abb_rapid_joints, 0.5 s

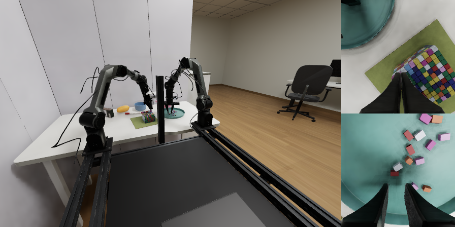R joints 20 113 -62 -3 43 43, 317 -198 34, -2 -1 -100, -37 -93 2, 22. L joints -39 128 -99 -16 63 84, 309 -37 93, -10 -23 -97, -88 48 -3, 0. Camera -613 165 442, 85 -34 -39, -37 -93 0
T_ROB_R: MoveAbsJ [19.8,112.7,-62.2,-3.4,43.5,43.2], vmax, fine, tool0;
T_ROB_R: g_MoveTo 21.5;
T_ROB_L: MoveAbsJ [-39.2,128.4,-98.8,-15.8,63.1,84.4], vmax, fine, tool0;
T_ROB_L: g_MoveTo 0.0;

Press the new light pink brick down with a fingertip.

T_ROB_R: MoveAbsJ [19.2,114.8,-64.0,-2.7,42.9,41.1], vmax, fine, tool0;
T_ROB_R: g_MoveTo 22.0;
T_ROB_L: MoveAbsJ [-39.4,129.0,-98.7,-15.9,62.1,84.2], vmax, fine, tool0;
